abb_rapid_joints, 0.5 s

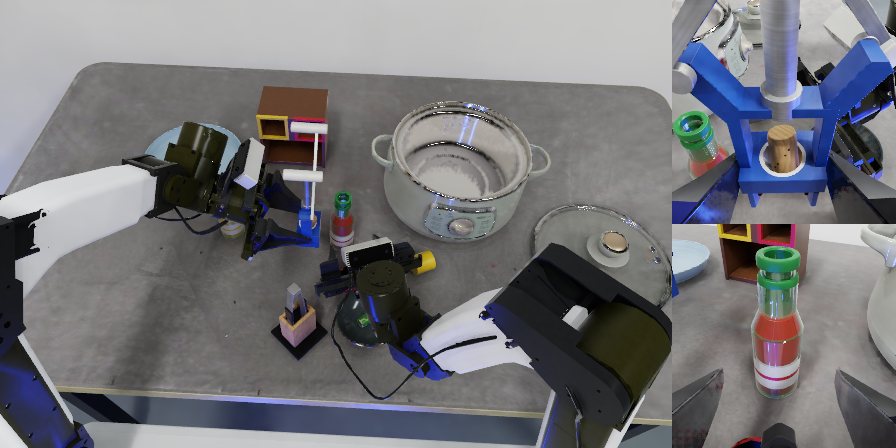R joints 45 104 32 53 26 10, 351 -47 71, 89 31 -34, 33 -94 0, 69. L joints -20 101 67 -20 57 51, 333 28 149, -1 -90 -43, -100 1 1, 46. Camera -78 -30 726, 58 2 -81, 5 -100 1
T_ROB_R: MoveAbsJ [45.3,103.6,31.6,52.7,26.4,10.2], vmax, fine, tool0;
T_ROB_R: g_MoveTo 68.6;
T_ROB_L: MoveAbsJ [-19.8,101.4,67.5,-20.1,57.4,50.8], vmax, fine, tool0;
T_ROB_L: g_MoveTo 46.0;

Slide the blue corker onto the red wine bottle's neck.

T_ROB_R: MoveAbsJ [42.5,111.0,38.7,53.5,23.4,9.0], vmax, fine, tool0;
T_ROB_R: g_MoveTo 69.2;
T_ROB_L: g_MoveTo 0.0;
